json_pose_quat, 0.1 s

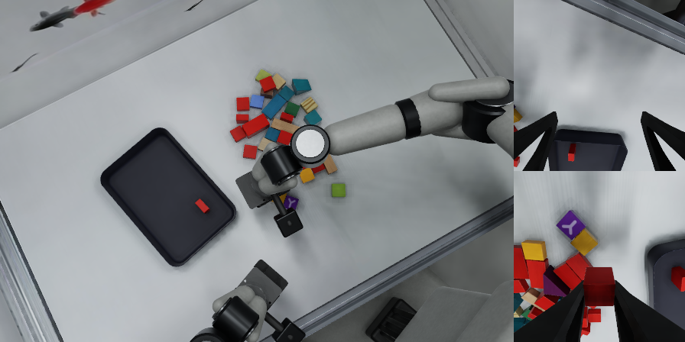R 424 7 90, 0 -1 -100, 34 94 -1, 28. L 301 190 126, -3 2 -100, -2 100 2, 89. Camera 345 118 1041, 12 -13 -98, -75 -66 0
{"right": {"position": [0.424, 0.007, 0.090], "rotation": [0.001, -0.174, -0.985, 0.005], "gripper": 0.028}, "left": {"position": [0.301, 0.190, 0.126], "rotation": [0.014, 0.009, -1.000, -0.008], "gripper": 0.089}}

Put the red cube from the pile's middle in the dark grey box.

{"right": {"position": [0.434, 0.041, 0.091], "rotation": [-0.001, -0.145, -0.989, 0.002], "gripper": 0.023}, "left": {"position": [0.301, 0.190, 0.127], "rotation": [0.013, 0.009, -1.000, -0.008]}}
